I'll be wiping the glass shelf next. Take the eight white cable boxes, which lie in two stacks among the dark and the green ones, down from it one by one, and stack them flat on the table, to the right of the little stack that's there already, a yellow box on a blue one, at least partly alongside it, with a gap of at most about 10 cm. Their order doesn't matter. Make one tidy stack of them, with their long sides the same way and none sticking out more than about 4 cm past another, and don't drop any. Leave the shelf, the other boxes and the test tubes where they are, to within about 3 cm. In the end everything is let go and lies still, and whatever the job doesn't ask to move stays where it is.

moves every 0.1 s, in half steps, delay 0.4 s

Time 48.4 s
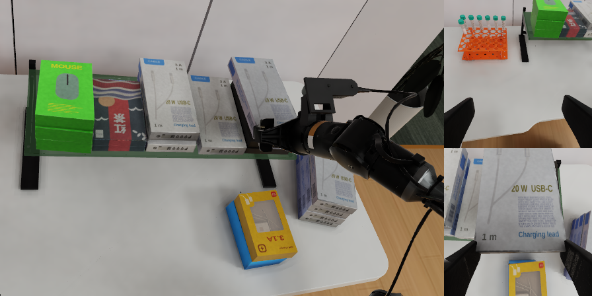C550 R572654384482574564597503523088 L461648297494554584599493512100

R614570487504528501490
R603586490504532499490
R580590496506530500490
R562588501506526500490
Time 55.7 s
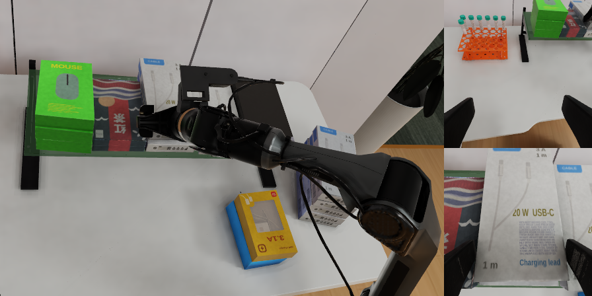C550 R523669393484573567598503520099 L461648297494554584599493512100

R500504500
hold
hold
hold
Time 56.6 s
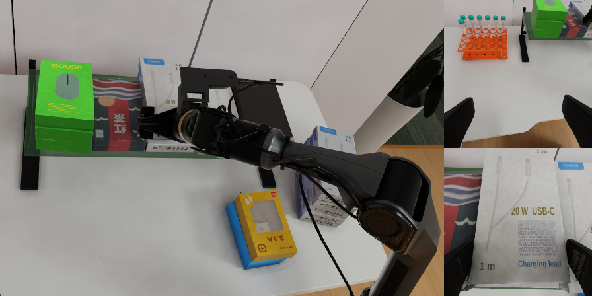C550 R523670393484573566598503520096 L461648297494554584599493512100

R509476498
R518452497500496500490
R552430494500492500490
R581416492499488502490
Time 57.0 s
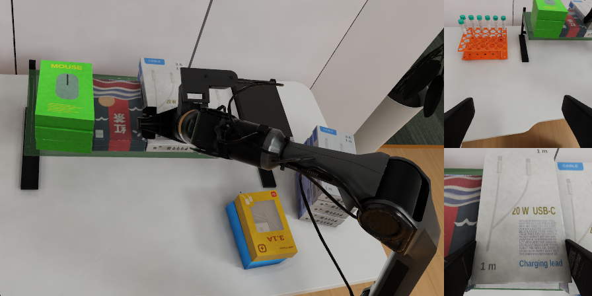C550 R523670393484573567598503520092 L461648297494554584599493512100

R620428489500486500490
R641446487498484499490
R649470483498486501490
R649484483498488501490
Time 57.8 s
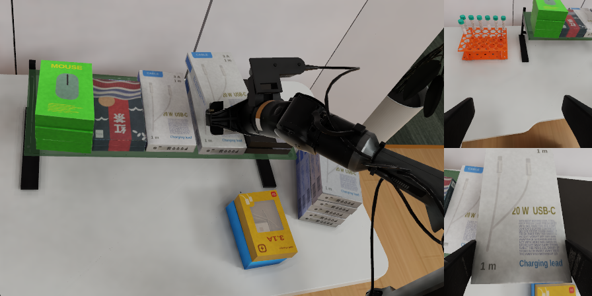C550 R554656391478574563595502530092 L461648297494554584599493512100

R642512485501520504490
R641522487503524503490
R632542488503532503490
R626558491505538504490
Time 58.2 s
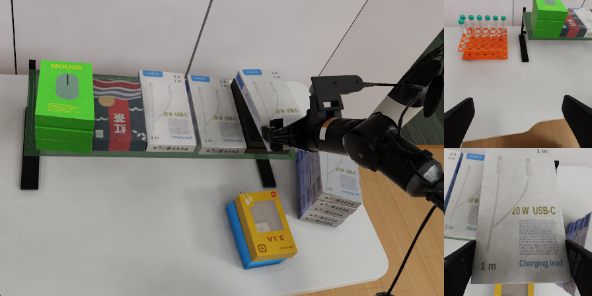C550 R581656388481576562596502527092 L461648297494554584599493512100

R604570493505536504490
R586574498505534504490
R558564502507524504490
R540558505505518504490
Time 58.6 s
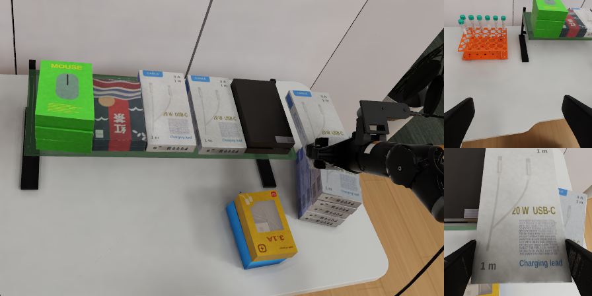C550 R605664385492577563599502510092 L461648297494554584599493512100

R525546507506512502490
R516536509506508502490
R508522507505506504490
R506514502
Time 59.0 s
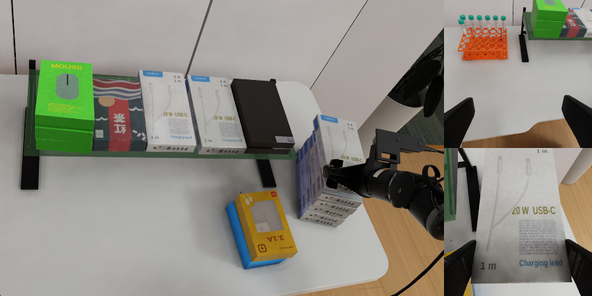C550 R617677383501577564600502495092 L461648297494554584599493512100

R503510497
R501508496
R501508496
R501508496
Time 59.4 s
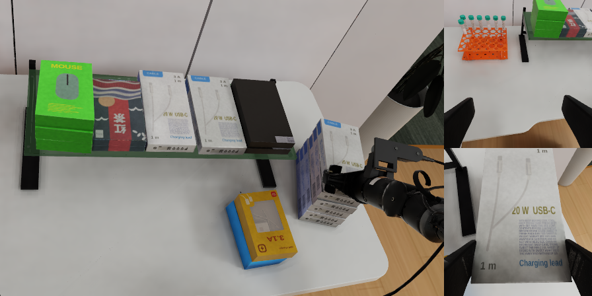C550 R618680385503574567600502493091 L461648297494554584599493512100

R501508496
R501508496
R501506496
R501506498
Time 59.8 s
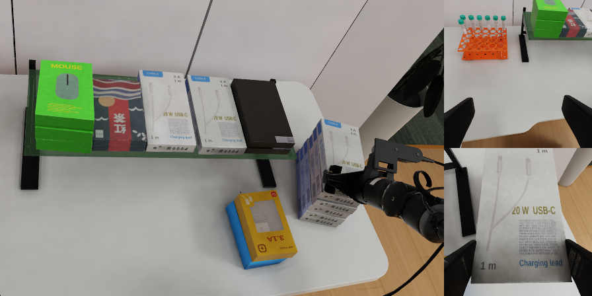C550 R618680385503574567600503493091 L461648297494554584599493512100

R499504498
R499504498
R499504498
R499504498
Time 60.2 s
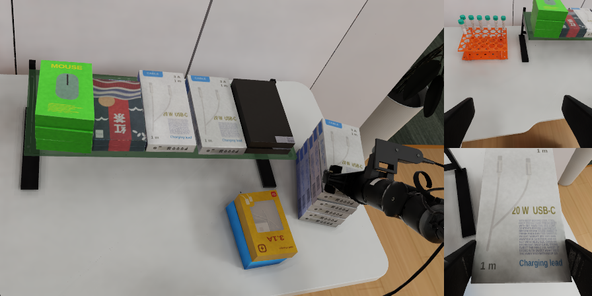C550 R618680385503574567600504492091 L461648297494554584599493512100

R499504498
R499504498
hold
hold
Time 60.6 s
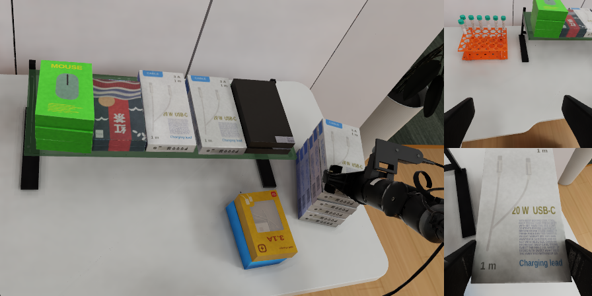C550 R619680385503574567600504491091 L461648297494554584599493512100

R499502498498500499514
R499502498498500499509
R501502498498500499507
R500490506
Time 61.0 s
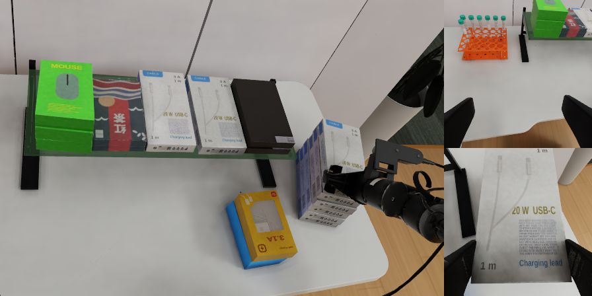C550 R619681385503574567600504491091 L461648297494554584599493512100

R499484510507498498500
R499484510507498498500
R495454509507496498500
R491426510506496500500
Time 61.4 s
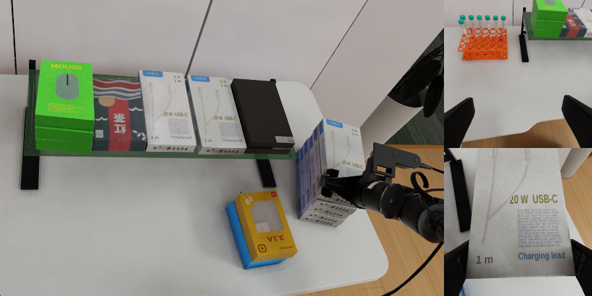C550 R619683383503577564599505490099 L461648297494554584599493512100

R455408504504482499500
R424410497502470499500
R388432491500462500500
R368452489500462500500
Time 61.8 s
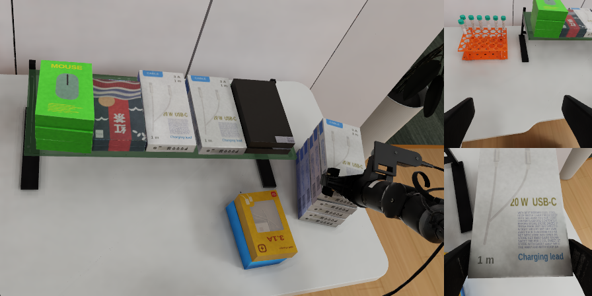C550 R618678384503575566599504491099 L461648297494554584599493512100

R356474487501468502500
R353488489501476502500
R353500491504486501500
R352508493502494501500
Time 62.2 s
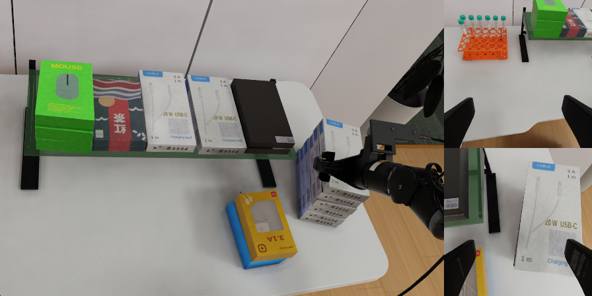C550 R605668383492575566600504509099 L461648297494554584599493512100

R356512496504504501500
R359512497504510501500
R378510498504516501500
R399508498504518501500
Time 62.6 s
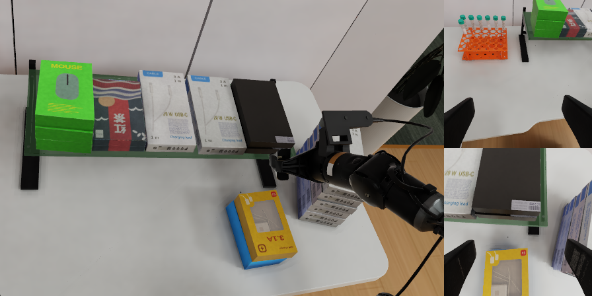C550 R576667380481575564597504525099 L461648297494554584599493512100

R442504500502514501500
R479500502502510501500
R499496504
R505496506
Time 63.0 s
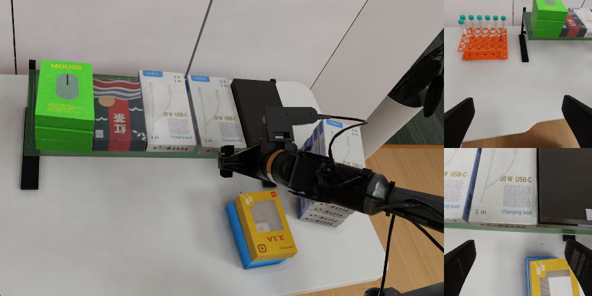C550 R555669379482574565597504522099 L461648297494554584599493512100

R505496506
R505496506
R503496505
R501498502
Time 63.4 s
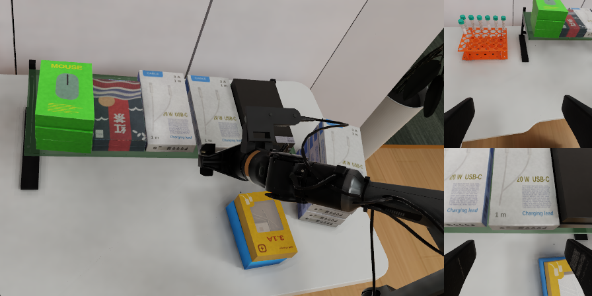C550 R550670379484574566598505519099 L461648297494554584599493512100

hold
hold
hold
R498516501500506500500
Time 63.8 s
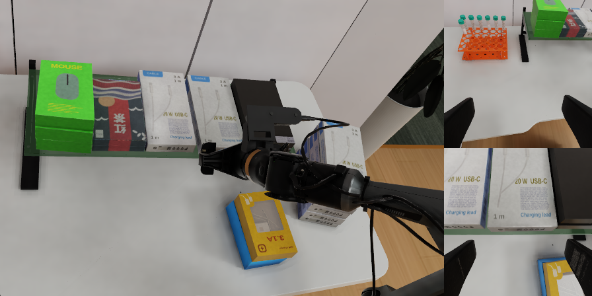C550 R550670380485573566598504518099 L461648297494554584599493512100

R496534501500512500500
R494546500500516500500
R492552498500518500500
R496538499500512500500
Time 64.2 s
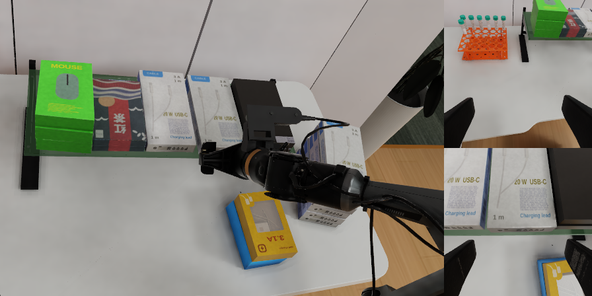C550 R551670380486573567598503517099 L461648297494554584599493512100

R500522500500506500500
R503508503
R503504505
R502504509
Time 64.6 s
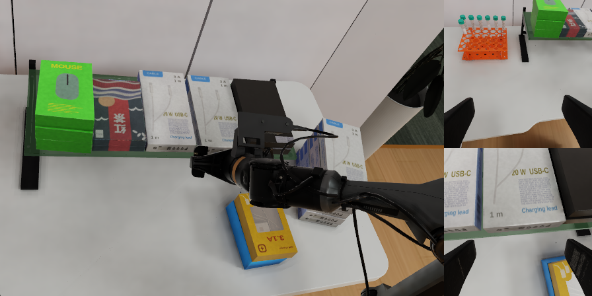C550 R549677381492573568600504508099 L461648297494554584599493512100

R498504514
R496502520
R494500521
R501500519
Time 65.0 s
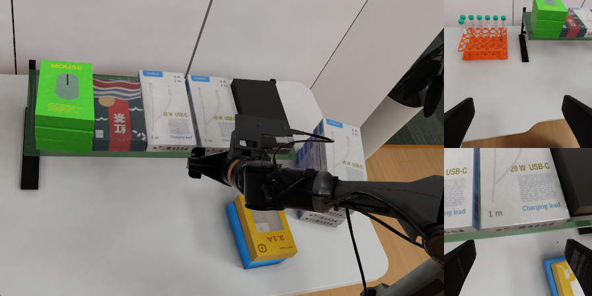C550 R549678381492573568600504507099 L461648297494554584599493512100

R508502517
R515502513
R518502509
R516502509498490499500
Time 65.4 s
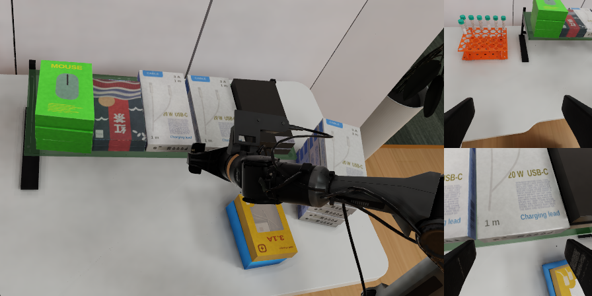C550 R549678384494573568600503506099 L461648297494554584599493512100

R514502510498484499500
R501500511498480499500
R489500509500478500500
R486500504500484500500
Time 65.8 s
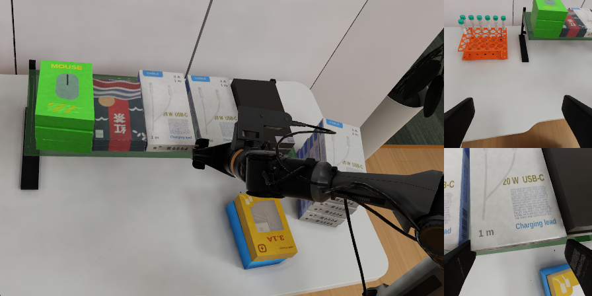C550 R551678387493573568600504506099 L461648297494554584599493512100

R489500501500490500500
R494500498500494500500
R496500499
R496500499
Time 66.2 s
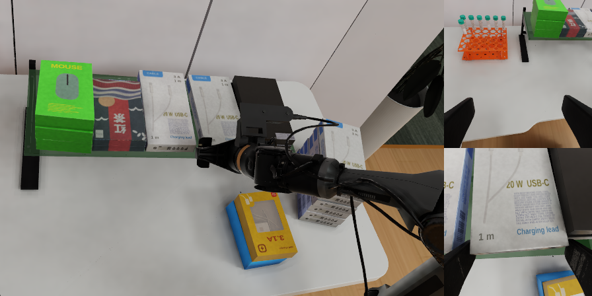C550 R551678389488573567599503515099 L461648297494554584599493512100

R496500499
hold
hold
hold
hold
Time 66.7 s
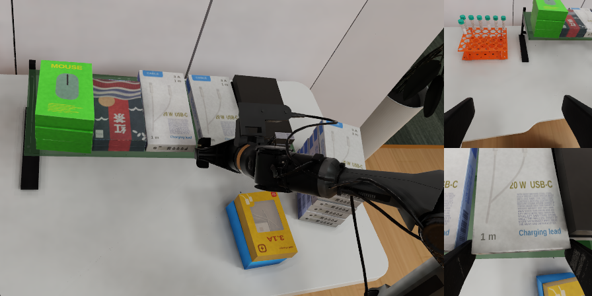C550 R551678389487573567599503517099 L461648297494554584599493512100

hold
R501500498500500500471
R501500498500500500471
R501498498500500500478
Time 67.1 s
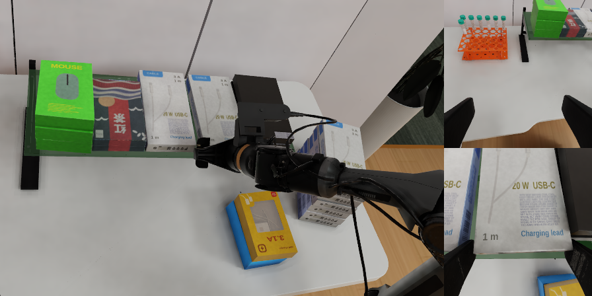C550 R550678389486573566598503518099 L461648297494554584599493512100

R500500500499500502480
R500500500499500502481
R500500500499500502481
R500472500
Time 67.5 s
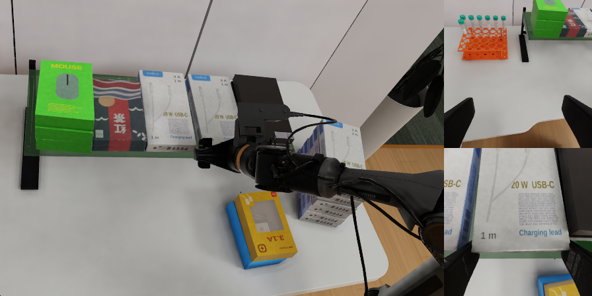C550 R550679389486573566598503518090 L461648297494554584599493512100

R500446500
R513408498500498500490
R528380498500498500490
R574390490498494499490
